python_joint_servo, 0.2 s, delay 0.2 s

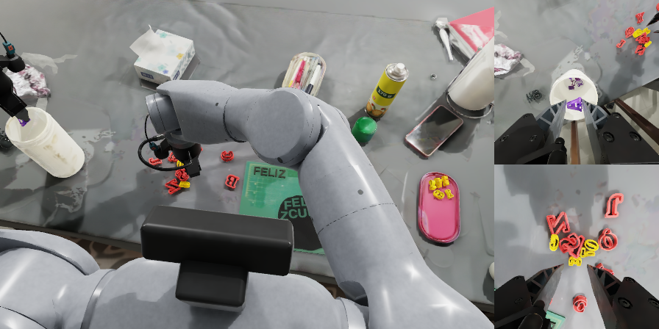R joints -3 -113 -46 -49 55 30 49, 377 159 33, 0 0 -100, 90 43 0, 36. L joints -59 -39 99 -80 -72 36 -51, 361 502 222, 0 0 -100, -53 -85 0, 25. Camera 5 -28 864, 42 5 -90, 12 -99 0
right.servo_j([-0.055, -1.981, -0.805, -0.856, 0.959, 0.532, 0.857])
right.gripper.move(0.036)
left.servo_j([-1.038, -0.674, 1.730, -1.403, -1.263, 0.622, -0.898])
left.gripper.move(0.025)

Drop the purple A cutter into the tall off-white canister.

right.servo_j([-0.122, -1.981, -0.784, -0.806, 0.882, 0.532, 0.869])
left.servo_j([-1.007, -0.662, 1.715, -1.398, -1.268, 0.618, -0.877])
left.gripper.move(0.038)
